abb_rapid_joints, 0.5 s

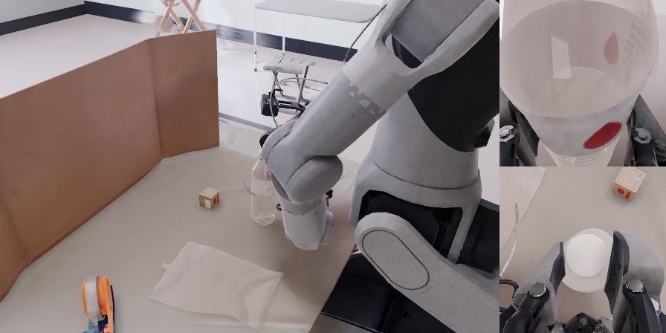R joints -73 -68 24 -111 -72 35 54, 367 72 222, 64 42 -64, 55 -84 0, 31. L joints 59 -72 23 -60 40 8 48, 281 -45 99, 39 -91 -14, -92 -40 0, 69. Camera -118 891 779, 46 -71 -53, -84 -54 0
T_ROB_R: MoveAbsJ [-72.7,-67.6,24.4,-111.4,-72.0,35.3,53.8], vmax, fine, tool0;
T_ROB_R: g_MoveTo 31.3;
T_ROB_L: MoveAbsJ [58.6,-71.8,23.2,-59.9,40.0,8.4,48.0], vmax, fine, tool0;
T_ROB_L: g_MoveTo 69.1;

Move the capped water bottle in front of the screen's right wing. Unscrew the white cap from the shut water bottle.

T_ROB_R: MoveAbsJ [-71.9,-67.8,24.6,-112.2,-72.1,35.5,55.5], vmax, fine, tool0;
T_ROB_R: g_MoveTo 0.0;
T_ROB_L: g_MoveTo 28.7;
